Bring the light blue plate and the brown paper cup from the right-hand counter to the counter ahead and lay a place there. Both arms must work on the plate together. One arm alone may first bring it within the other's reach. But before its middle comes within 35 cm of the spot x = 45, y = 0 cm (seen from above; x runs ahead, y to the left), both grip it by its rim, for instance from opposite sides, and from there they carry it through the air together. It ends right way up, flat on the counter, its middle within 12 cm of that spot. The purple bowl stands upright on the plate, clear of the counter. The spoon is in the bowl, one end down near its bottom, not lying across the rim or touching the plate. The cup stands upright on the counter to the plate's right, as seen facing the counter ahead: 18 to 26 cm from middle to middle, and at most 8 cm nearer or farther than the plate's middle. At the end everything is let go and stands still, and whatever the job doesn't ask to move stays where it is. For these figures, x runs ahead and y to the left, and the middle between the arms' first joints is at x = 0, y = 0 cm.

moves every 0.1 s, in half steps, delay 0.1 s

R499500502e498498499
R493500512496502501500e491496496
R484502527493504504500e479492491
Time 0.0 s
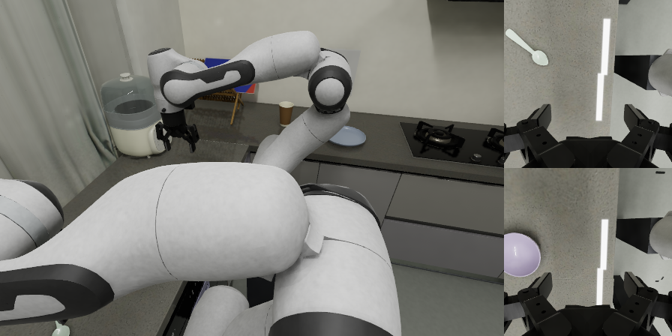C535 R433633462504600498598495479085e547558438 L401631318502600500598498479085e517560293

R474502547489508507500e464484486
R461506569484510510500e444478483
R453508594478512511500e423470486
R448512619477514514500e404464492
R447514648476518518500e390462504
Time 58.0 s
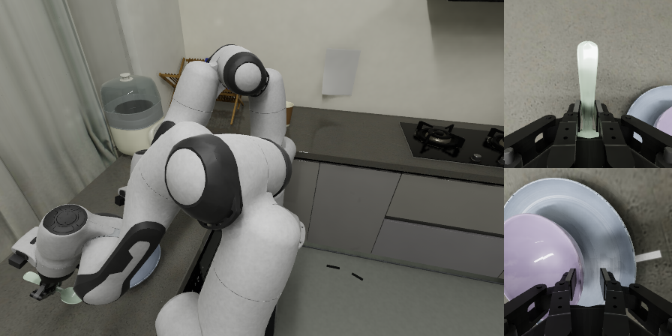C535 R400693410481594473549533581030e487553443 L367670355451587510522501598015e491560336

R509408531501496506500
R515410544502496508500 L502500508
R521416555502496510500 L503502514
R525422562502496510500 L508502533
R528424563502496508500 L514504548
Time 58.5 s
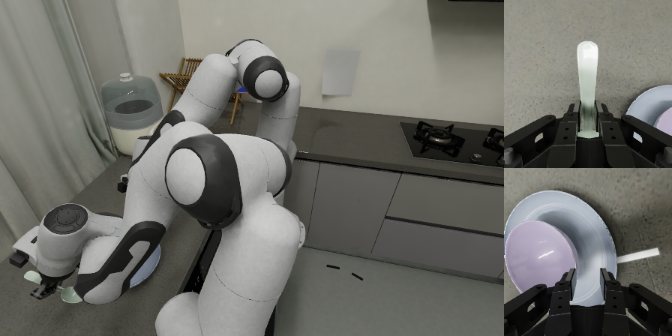C535 R402684417481594473549533580030e501551435 L367670356451587510522501597015e492560336

R527426559502494508500 L517502564
R526424557500494508500 L522502573
R526424556500494508500 L522502575
R526424556500494508500 L524504574
R522430548500494510500 L524506572498494499490
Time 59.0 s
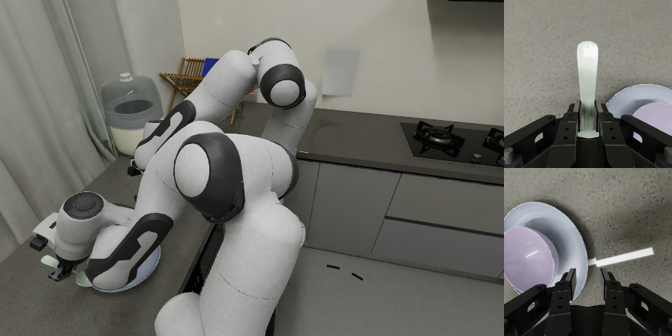C535 R407677430482595473550532580030e513551429 L370671370451586513524499597015e494563340

R520434542500494510500 L521506571498494499490
R515444527502492508500 L519506571496494499490
R510452514502492508500 L519506571496494499490
R502460501502492508500 L519506570494494499490
R499464496501492506500 L517506570494494499490
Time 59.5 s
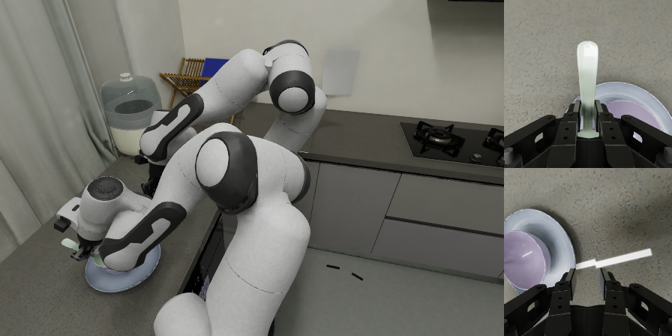C535 R411672437480594474550533580030e520553426 L375672385451586514524497597015e500568346

R499466494499492506500 L515510562492494500490
R498466492499492506500 L511516555492494500490
R496466493499492506500 L507530537492494502490
R496466493499492506500 L501542522492494502490
R496466493499492506500 L498552507494494499490
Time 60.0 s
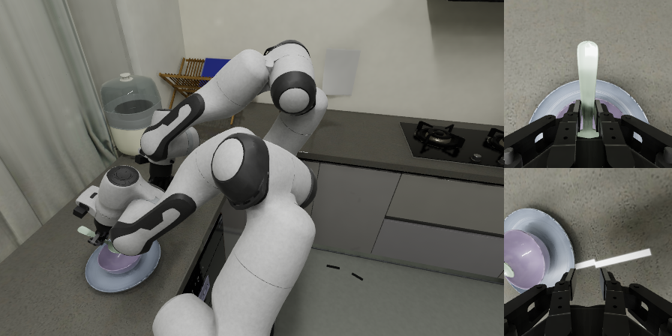C535 R411672438481594474550533580030e521553426 L379674398452586514524498597015e504574351

R496466493499492506500 L493552498496494501490
R494466493500492508500 L491540496499494502490
R495468495499494506500e525510477 L491534496499494504490
R494474493499496506500e520508481 L493528498
R494482493 L494524499
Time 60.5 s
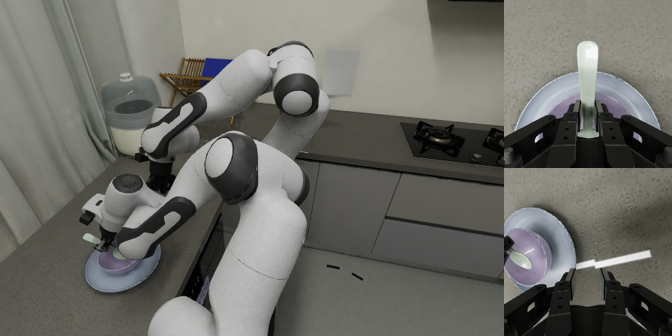C535 R411669438480594473548533581030e522553424 L379683399452587511522499598015e501576355

R494488491 L493518498
R494490491 L491516498
R494492491 L491516498
R494492491 L491518498
R494492491 L493516498
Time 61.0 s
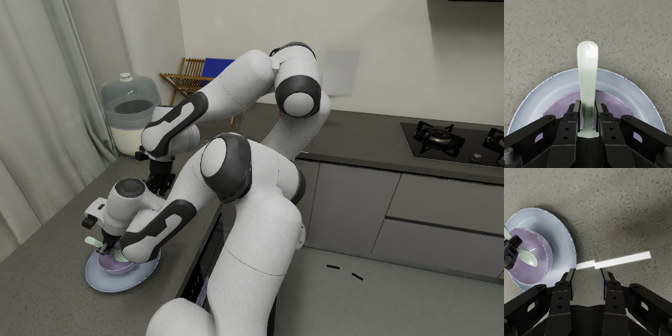C535 R411669438479594474548533581030e524554424 L379687399452587511521499598015e499577357

R494492491 L493516498
R494492491 L493510498
R494492491 L491506498
R494492491 L491502496
R495494495 L491502496
